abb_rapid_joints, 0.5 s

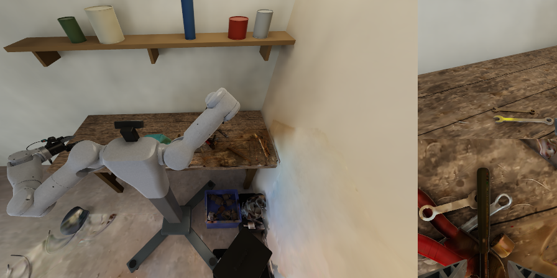R joints -120 46 91 -99 169 46 -30, 393 -369 139, 4 -3 -100, -28 -96 1, 24. L joints 156 -46 -160 -91 -59 4 -72, 248 505 215, 84 -47 -26, -48 -88 3, 83. Camera -399 -332 942, 65 0 -76, -1 -100 -2
T_ROB_R: MoveAbsJ [-119.7,46.2,91.0,-98.6,168.7,46.2,-30.1], vmax, fine, tool0;
T_ROB_R: g_MoveTo 23.6;
T_ROB_L: MoveAbsJ [155.8,-46.4,-160.2,-90.7,-59.2,3.8,-72.2], vmax, fine, tool0;
T_ROB_L: g_MoveTo 82.6;

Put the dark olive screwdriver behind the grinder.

T_ROB_R: MoveAbsJ [-134.3,43.4,93.9,-98.7,158.6,33.3,-22.7], vmax, fine, tool0;
T_ROB_R: g_MoveTo 24.7;
